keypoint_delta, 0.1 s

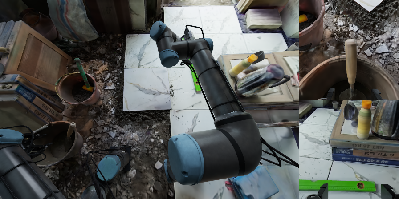R 251 573 442, 73 68 7, 13 -3 -99, 84. L -581 633 -47, 25 94 25, 72 0 -69, 60. Camera 884, -1 96 28, 100 1 0

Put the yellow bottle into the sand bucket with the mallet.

R631487523521499470480499460 L500500500503500497497500503
